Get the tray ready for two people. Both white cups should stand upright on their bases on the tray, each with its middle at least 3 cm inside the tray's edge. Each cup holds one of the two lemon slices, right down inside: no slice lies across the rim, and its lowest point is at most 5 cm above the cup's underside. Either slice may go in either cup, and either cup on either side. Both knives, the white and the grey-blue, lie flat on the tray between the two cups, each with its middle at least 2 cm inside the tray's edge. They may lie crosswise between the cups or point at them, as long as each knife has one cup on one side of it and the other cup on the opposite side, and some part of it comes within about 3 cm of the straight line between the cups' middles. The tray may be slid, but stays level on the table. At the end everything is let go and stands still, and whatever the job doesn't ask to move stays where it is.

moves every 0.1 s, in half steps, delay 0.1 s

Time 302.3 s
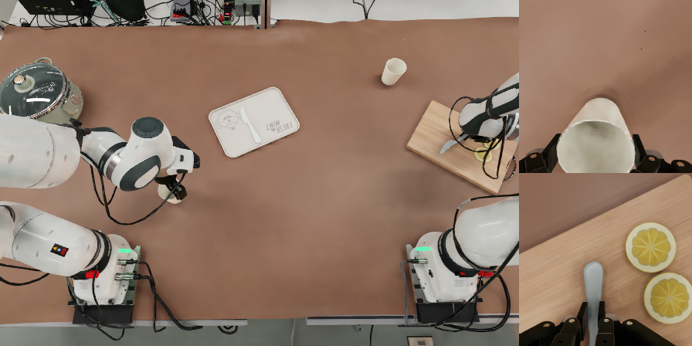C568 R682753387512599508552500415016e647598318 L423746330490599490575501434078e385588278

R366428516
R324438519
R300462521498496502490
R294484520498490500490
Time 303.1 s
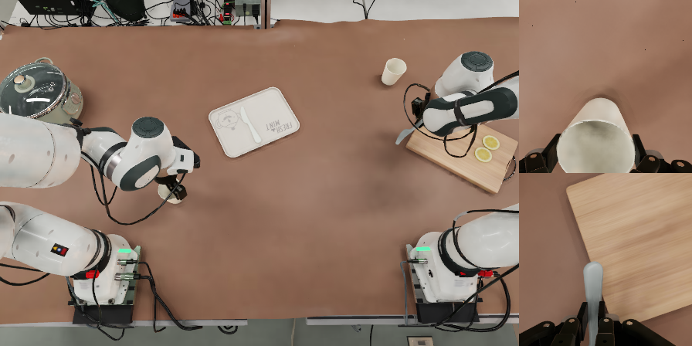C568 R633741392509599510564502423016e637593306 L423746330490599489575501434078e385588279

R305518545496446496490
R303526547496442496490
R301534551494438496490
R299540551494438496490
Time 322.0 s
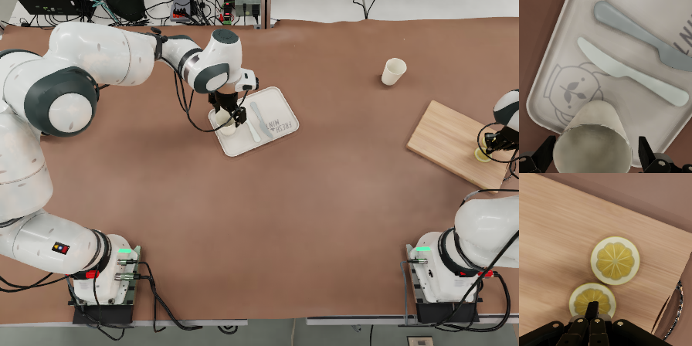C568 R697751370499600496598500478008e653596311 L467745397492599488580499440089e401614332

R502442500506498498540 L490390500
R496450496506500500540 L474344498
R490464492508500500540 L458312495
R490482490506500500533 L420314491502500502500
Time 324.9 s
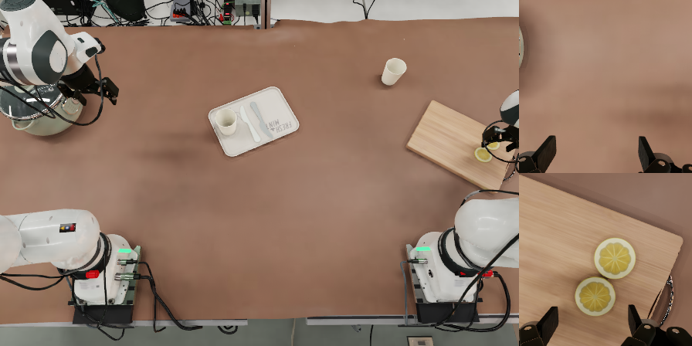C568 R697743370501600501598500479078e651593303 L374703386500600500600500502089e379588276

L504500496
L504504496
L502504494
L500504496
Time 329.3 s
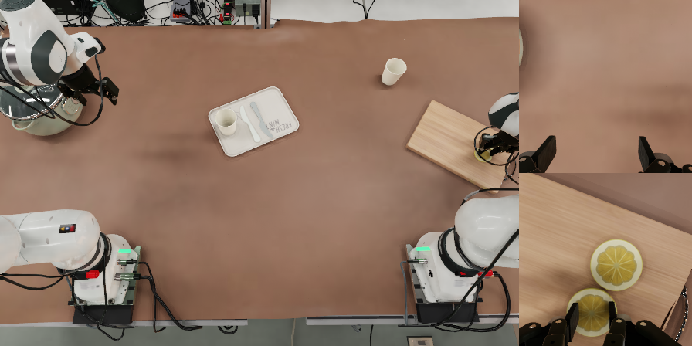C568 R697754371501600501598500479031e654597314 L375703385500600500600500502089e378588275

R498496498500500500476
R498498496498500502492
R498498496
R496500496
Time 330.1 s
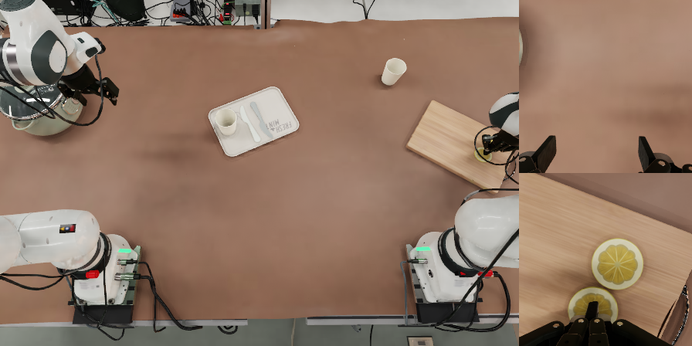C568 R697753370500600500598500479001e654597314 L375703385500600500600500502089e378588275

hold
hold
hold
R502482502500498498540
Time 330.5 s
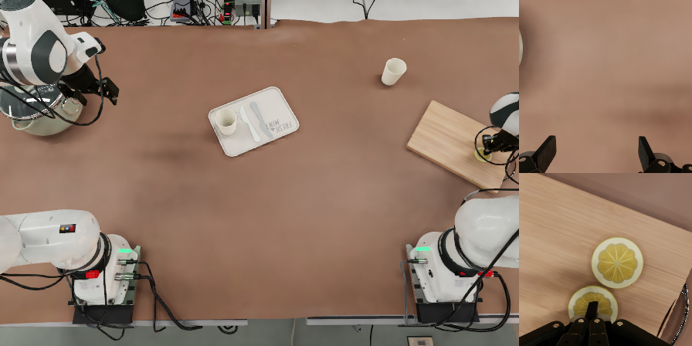C568 R697753370500600500598500479001e654596313 L375703385500600500600500502089e378588275

R502462502500498498540
R500450502500498498540
R498444504500500498540
R496458504500502498540
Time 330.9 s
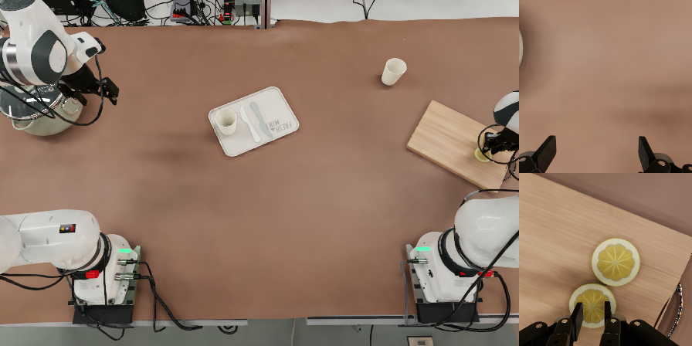C568 R698749370500600500598500480034e653595310 L375703385500600500600500501089e378588275

R494476502500502498537
R496494500500502498524
R496504496498502498511
R496508494
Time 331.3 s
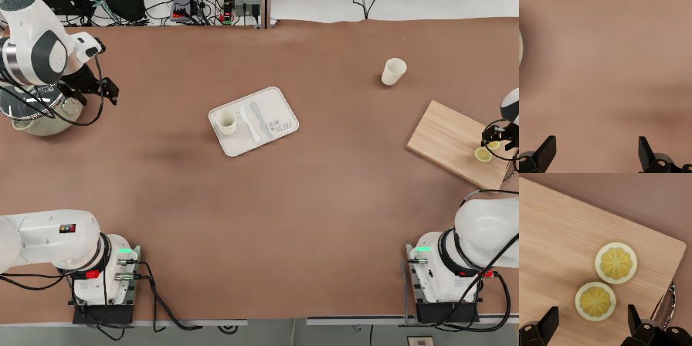C568 R697744371499600501598501480077e652593306 L375703385500600500600500501089e378588275

R498506496
R498506498
R500504500
hold
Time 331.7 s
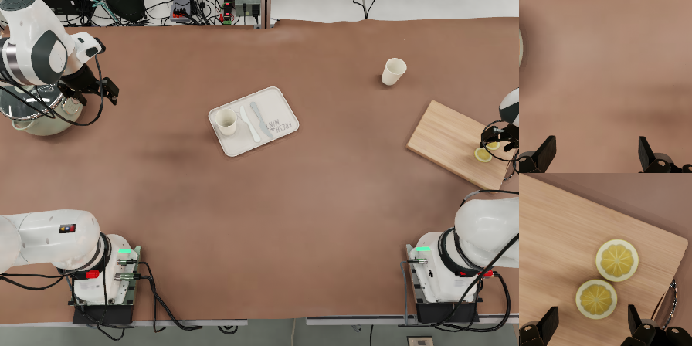C568 R697745370499600500598501480077e652593306 L375703385500600500600500501089e378588275

R504502502
R504502502
R504502502
R502502502
R502502502
R502502502
R502502502
hold
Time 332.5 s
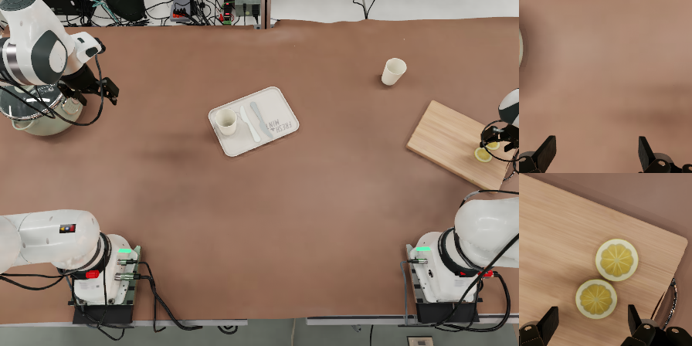C568 R697745370500600500598500479077e652593306 L375703385500600500600500501089e378588275

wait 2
R500518498
R500528496
R500534496
R500536498
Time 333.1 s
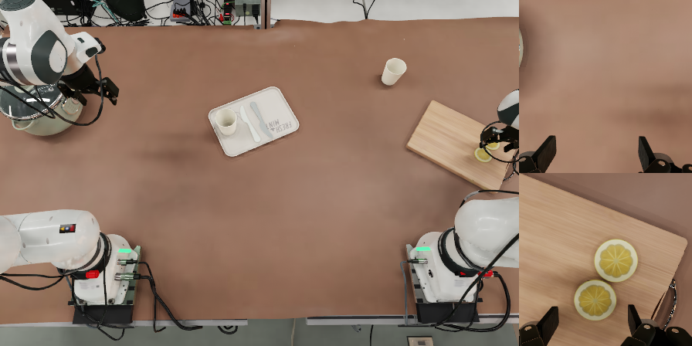C568 R697746370501600500598500479077e652593306 L375703385500600500600500501089e378588275

R500532502
R498528504
R496522508
R496518510
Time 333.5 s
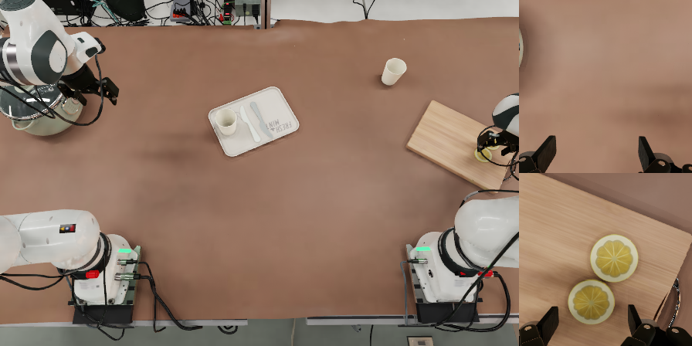C568 R697751369502600499598498479077e653595310 L375703385500600500600500501089e378588275

R496518510
R498516510
R500516508
R500514508
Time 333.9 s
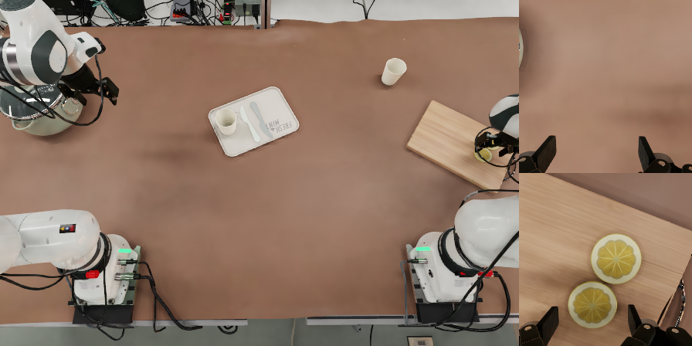C568 R697752369502600499598498479077e653596312 L375703385500600500600500501089e378588275

R500512508
R500508510
R502506510
R502504510
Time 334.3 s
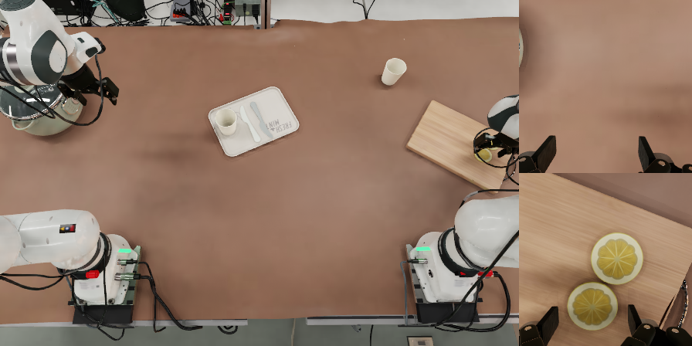C568 R697754369502600499598498479077e654596313 L375703385500600500600500501089e378588275

R502504510
R502504508
R504504504
R504504502
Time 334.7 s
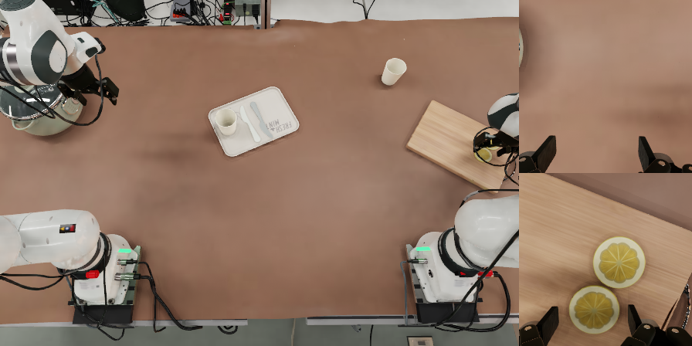C568 R697754370501600500598499479077e654597314 L375703385500600500600500501089e378588275

R502502500
hold
hold
R496496498
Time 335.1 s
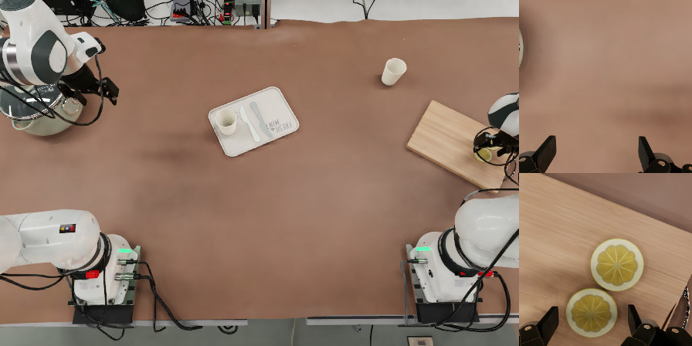C568 R697755370500600500598500479077e654597315 L375703385500600500600500501089e378588275

R498496498
R498496498
R498496498
R498496498
R498496498
R498496498500502500460
R498496498500502500460
R498496498500502500460
R498496498500502500460
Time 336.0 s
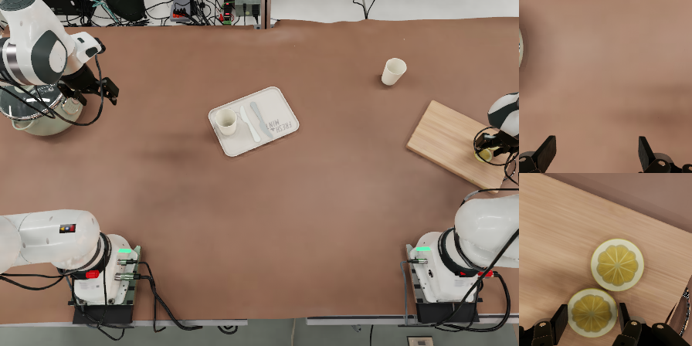C568 R697755370500600500598500480052e654597315 L375703385500600500600500501089e378588275

R498496498500502500460
R498496498500502500464
R498496498500502500477
R498498498500502500492
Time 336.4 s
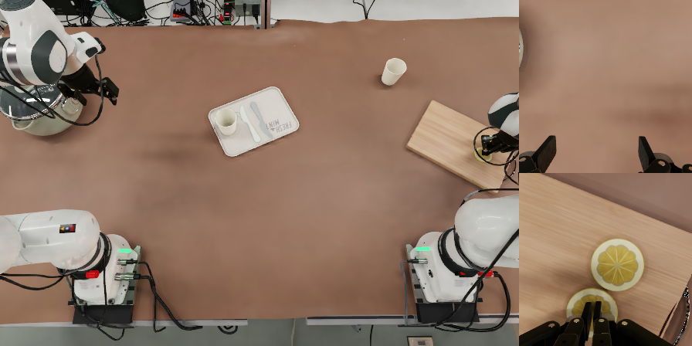C568 R697754370500600500598500480005e654597315 L375703385500600500600500501089e378588275

R498498498
R498498498
R496498500
R496498500
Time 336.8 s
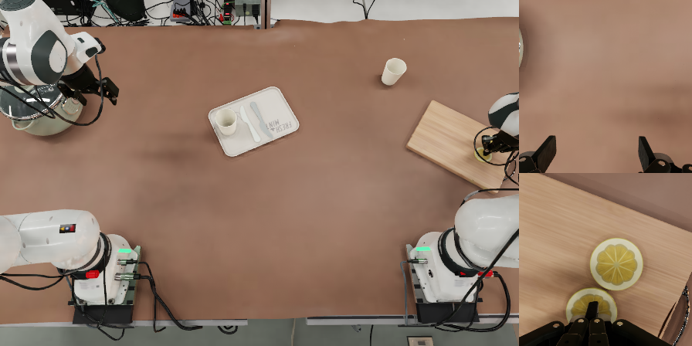C568 R697754370500600500598500479001e654597315 L375703385500600500600500501089e378588275

R496498498
hold
hold
hold
hold
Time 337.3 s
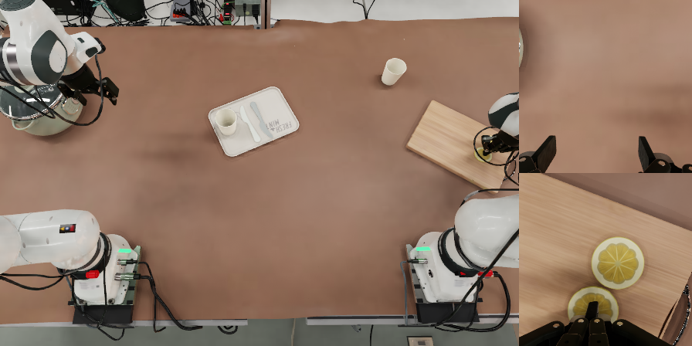C568 R697754370500600500598500479001e654597314 L375703385500600500600500501089e378588275

hold
hold
hold
R502500502500498500540
R502500502500498500540
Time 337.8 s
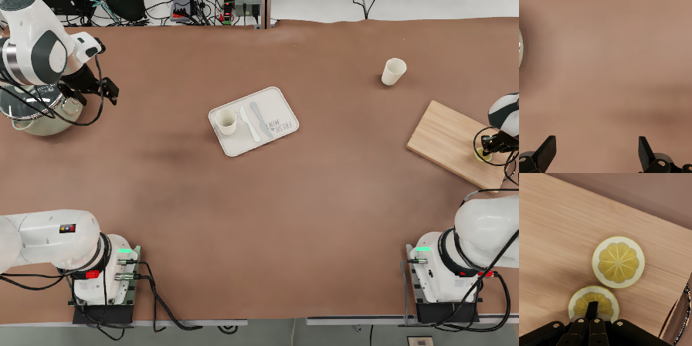C568 R697754370500600500598500479001e654597314 L375703385500600500600500501089e378588275

R500506500500498500540
R498512498500498500540
R498512498500498500540
R498516498500498500537
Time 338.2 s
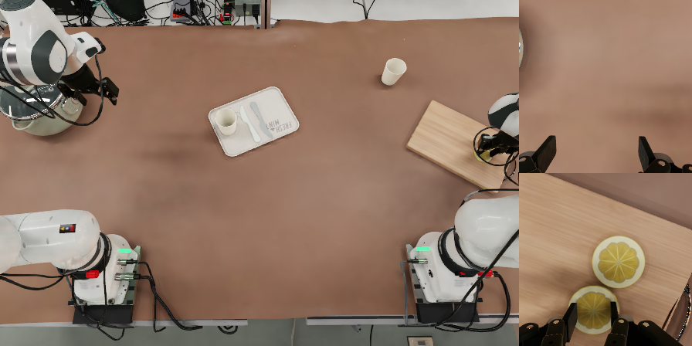C568 R697754370500600500598500479047e654597314 L375703385500600500600500501089e378588275

R500518502500498500524
R502518504500498498511
R502520504
R502520504
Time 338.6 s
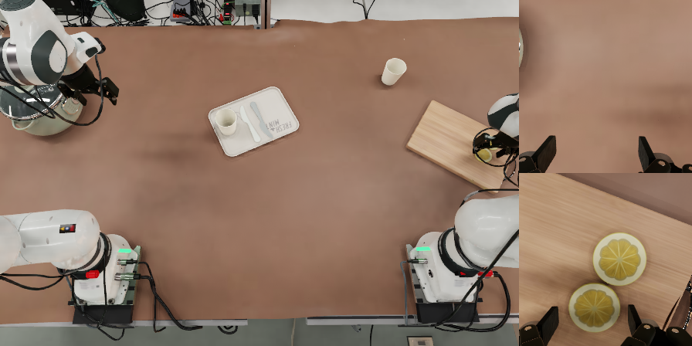C568 R696754369500600500598500479077e654597314 L375703385500600500600500501089e378588275

R504520504
R504520506
R506518506
R506518506
R506518506
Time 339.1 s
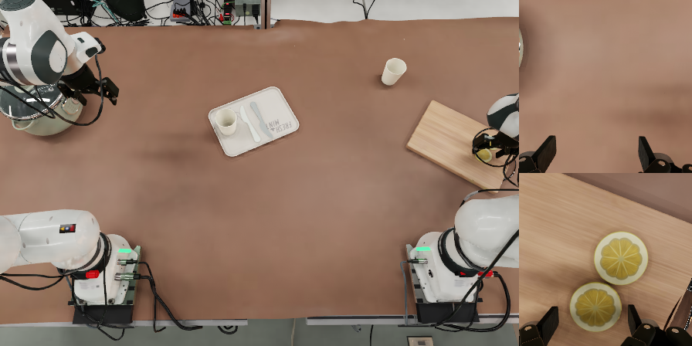C568 R696755369500600499598500479077e654597314 L375703385500600500600500501089e378588275

R504518506
R502516504
R502512504
R504506504
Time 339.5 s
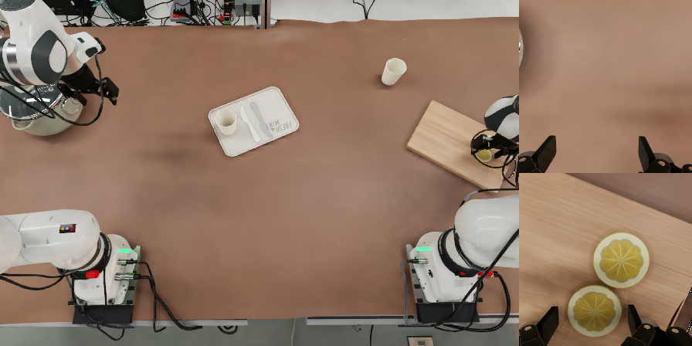C568 R696757369501600500598499479077e654598316 L375703385500600500600500501089e378588275

R504498506
R504496506
R504494504
hold
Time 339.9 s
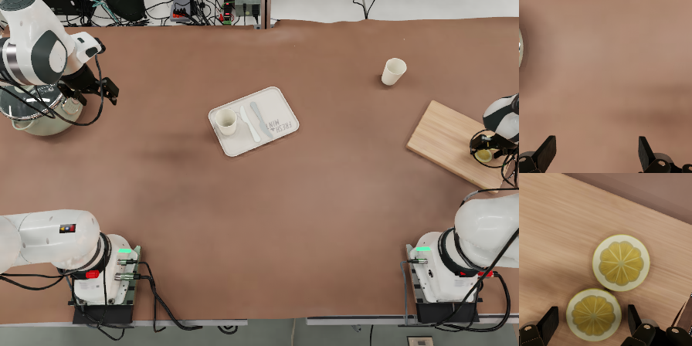C568 R696757370501600500598499479077e655598317 L375703385500600500600500501089e378588275

hold
R498498496
R498498496
R498498496
